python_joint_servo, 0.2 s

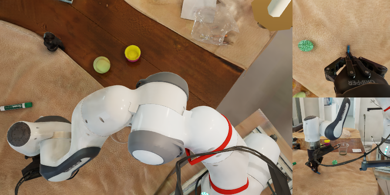R joints 20 39 24 -110 -25 143 79, 454 423 16, 0 0 -100, 33 94 0, 7. Camera 88 259 1393, 23 -16 -96, -59 -80 0
arm.servo_j([0.345, 0.678, 0.411, -1.914, -0.443, 2.499, 1.386])
arm.gripper.move(0.007)

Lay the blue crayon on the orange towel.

arm.servo_j([0.341, 0.669, 0.414, -1.922, -0.441, 2.499, 1.385])
arm.gripper.move(0.022)
